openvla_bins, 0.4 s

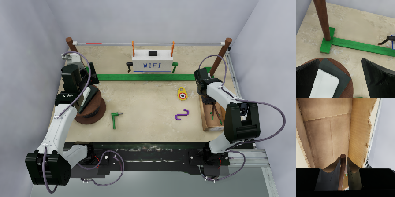R 359 18 994, 51 14 85, 85 -27 -46, 11. L -304 -116 881, -11 -62 77, 99 -17 1, 88. Camera 957, 1 -48 -88

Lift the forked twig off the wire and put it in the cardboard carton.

128 128 128 127 128 128 0 128 128 128 128 128 128 255
